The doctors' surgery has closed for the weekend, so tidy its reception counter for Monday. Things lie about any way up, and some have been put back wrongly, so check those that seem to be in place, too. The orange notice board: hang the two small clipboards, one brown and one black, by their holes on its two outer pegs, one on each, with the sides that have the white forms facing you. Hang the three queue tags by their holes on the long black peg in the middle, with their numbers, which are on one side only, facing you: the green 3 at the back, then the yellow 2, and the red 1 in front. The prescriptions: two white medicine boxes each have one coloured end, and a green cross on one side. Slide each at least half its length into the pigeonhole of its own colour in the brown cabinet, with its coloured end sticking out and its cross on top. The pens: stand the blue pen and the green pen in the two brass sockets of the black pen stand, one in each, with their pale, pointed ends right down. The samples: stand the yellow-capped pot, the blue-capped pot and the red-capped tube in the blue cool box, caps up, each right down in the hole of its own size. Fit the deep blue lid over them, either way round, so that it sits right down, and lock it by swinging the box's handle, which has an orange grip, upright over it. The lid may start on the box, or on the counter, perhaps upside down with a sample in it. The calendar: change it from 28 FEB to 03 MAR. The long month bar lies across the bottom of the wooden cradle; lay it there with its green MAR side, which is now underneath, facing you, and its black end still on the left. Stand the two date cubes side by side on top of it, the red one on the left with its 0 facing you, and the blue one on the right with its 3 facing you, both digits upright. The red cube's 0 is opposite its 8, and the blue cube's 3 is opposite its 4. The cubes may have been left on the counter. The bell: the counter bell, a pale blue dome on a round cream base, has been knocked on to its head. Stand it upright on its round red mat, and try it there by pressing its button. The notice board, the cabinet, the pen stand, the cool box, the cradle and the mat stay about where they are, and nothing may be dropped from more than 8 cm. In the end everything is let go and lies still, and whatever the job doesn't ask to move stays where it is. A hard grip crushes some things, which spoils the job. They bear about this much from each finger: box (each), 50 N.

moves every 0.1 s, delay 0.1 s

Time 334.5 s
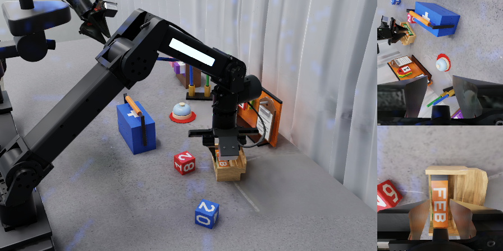C532 R519644442500600501600500507032 L437593523558570458450571550035

R500497500
R500490500
R500484500
R493478500500495500500
R487477500500491500500
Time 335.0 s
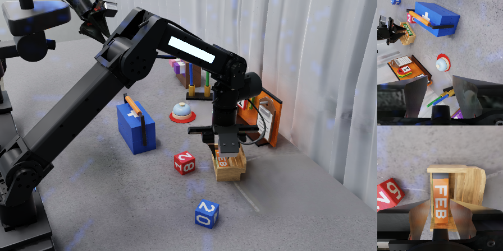C532 R519641442500600500600500507032 L437593523558570458450571550035

R475483500500485500516
R469490499500480500516
R469493500501479499525
R474494501501480498517
R482495501501485498509
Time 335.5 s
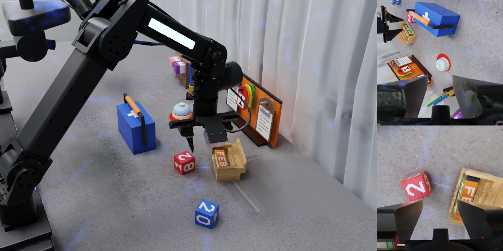C532 R505635441498600499595502531057 L437593523558570458450571550035

R486496501501487498500
R488497500501489498500
R490497500501491499500
R492497501501492499500
R495498501501494499500
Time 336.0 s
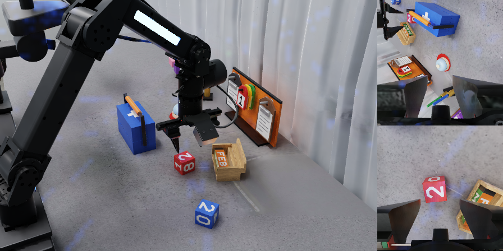C532 R497634441498600500588502547062 L437593523558570458450571550035

R496500501501495498500
R497502501501496498500
R498503501501496499500
R501503502501497499500
R502503501
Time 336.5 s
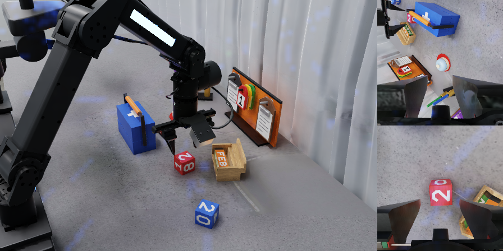C532 R495635441498600500585501552062 L437593523558570458450571550035

R502502501
R501502501
hold
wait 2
R501504501
R501508500
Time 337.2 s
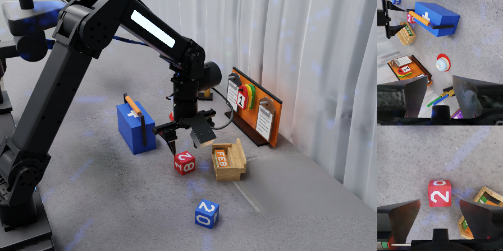C532 R495636441499600501585500553062 L437593523558570458450571550035

R500516500
R501523500
R501521500
R502515501
R502508501
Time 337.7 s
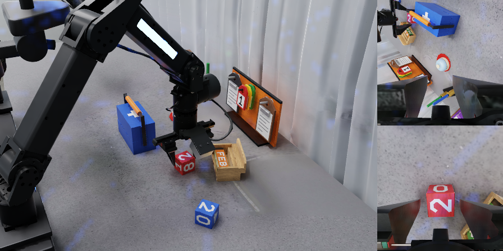C532 R495644441499600500585501553062 L437593523558570458450571550035

R501506500
R501503500500499499467
R501501500500499499467
R501500500500499499480
R501500499500500499490
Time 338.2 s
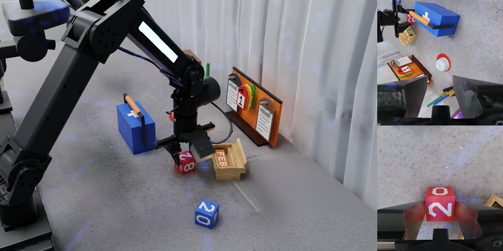C532 R495646441499600501584500554040 L437593523558570458450571550035

R501500499500500500490
R500500499500500500490
R500496499
R501492499
R501482500500499500490
R502472501500498500490
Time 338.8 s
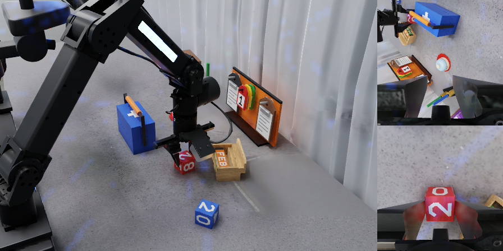C532 R495645441499600501584500554040 L437593523558570458450571550035

R508470502500492499490
R512474502500486500490
R515480501499481500490
R516483501499478500490
R516487502499477501490
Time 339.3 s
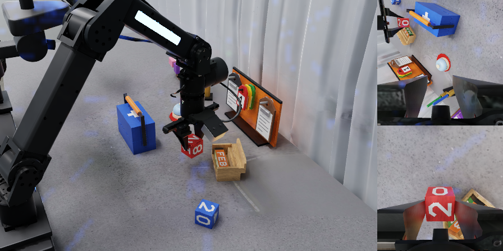C532 R500633443501600502573498569040 L437593523558570458450571550035

R516487502499476501490
R517490502499476500490
R516492503499476500490
R517497503499476500490
R517501502499476500490
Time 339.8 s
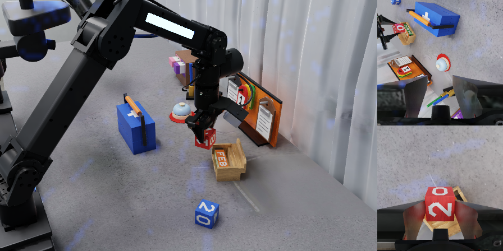C532 R509629445500600502543498590040 L437593523558570458450571550035

R518504502499477500490
R516505502499479500490
R511503502500484500490
R509503501500487500490
R510502502500489500490
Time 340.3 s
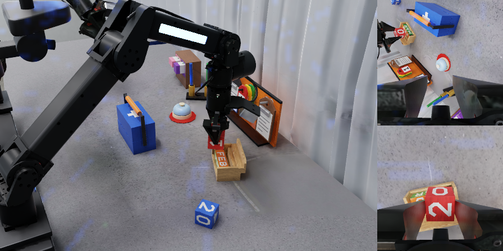C532 R515631446500600501514499599040 L437593523558570458450571550035

R509502502500490500490
R507502501500490500490
R506501501500493500490
R507502501500493500490
R507502501500492500490
